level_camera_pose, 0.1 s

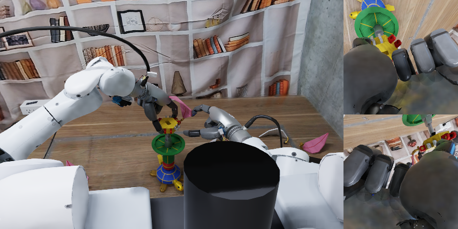R 58 545 683, -75 58 32, -30 14 -94, 66, tips -40 -136 230, -38 -213 230, -7 -148 128, 12 -151 122, 32 -151 116. L -25 560 708, 4 100 -4, 41 2 91, 59, tips -48 136 234, -50 208 233, -12 147 136, 10 150 133, 29 151 125. Camera 813, 0 59 81, 100 0 0
R514636421425558532470514406066t500500500i500500500m500500500r500500500l500500500 L494640427504600496541502591059t500500500i500500500m500500500r500500500l500500500

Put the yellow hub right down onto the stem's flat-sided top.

R510631418421554530473514405066t500499500 L494642427504600496540503591017
